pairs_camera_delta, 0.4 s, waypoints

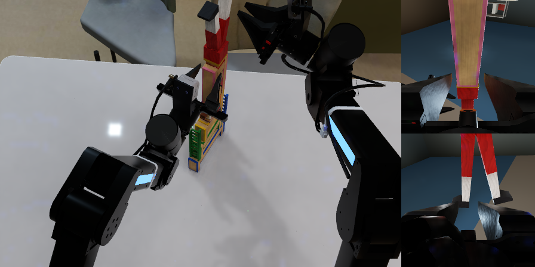R 86 -227 712, -83 -55 7, -49 66 -57, 31. L 17 -132 836, 48 -85 20, -87 -43 25, 50. Camera 1023, 1 -50 -86

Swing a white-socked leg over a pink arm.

R: position x=-2 y=+0 z=+9 rotation rx=-1.6 ry=+0.0 rz=-0.3 grip=-1 | L: rotation rx=+0.1 ry=+0.0 rz=+0.0 grip=+1
